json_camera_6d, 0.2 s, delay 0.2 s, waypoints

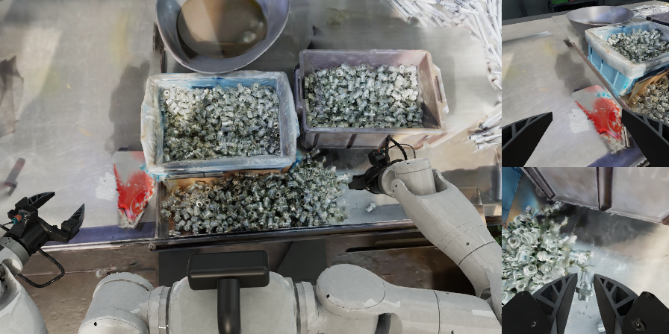R 308 40 1130, -22 0 98, 95 -22 22, 20. L -445 85 966, 29 -54 79, 93 36 -10, 90. Camera 1169, -1 -32 -95
{"right": {"position": [0.308, 0.040, 1.130], "rotation": [-0.212, -0.976, -0.051, 0.952, -0.218, 0.216], "gripper": 0.020}, "left": {"position": [-0.445, 0.085, 0.966], "rotation": [0.229, -0.764, -0.603, 0.929, 0.357, -0.101], "gripper": 0.090}}

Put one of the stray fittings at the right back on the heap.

{"right": {"position": [0.242, 0.076, 1.115], "rotation": [-0.235, -0.972, 0.010, 0.930, -0.222, 0.294], "gripper": 0.000}, "left": {"position": [-0.445, 0.085, 0.966], "rotation": [0.229, -0.764, -0.603, 0.929, 0.357, -0.101], "gripper": 0.090}}
